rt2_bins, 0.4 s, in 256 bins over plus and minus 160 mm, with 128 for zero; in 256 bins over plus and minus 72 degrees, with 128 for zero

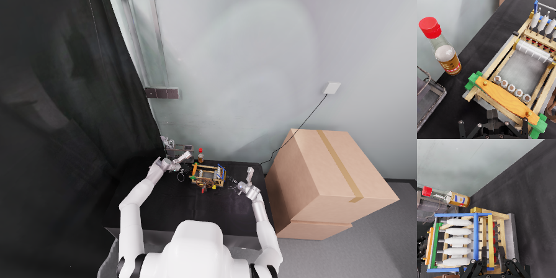R 601 -168 106, 68 54 -50, -5 -64 -76, 17. L 649 133 118, 40 -60 -69, -83 -56 1, 0. Camera -54 -29 1213, 69 3 -73, 7 -100 3

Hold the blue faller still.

0 143 140 118 129 128 128 194 128 128 128 128 128 128 255
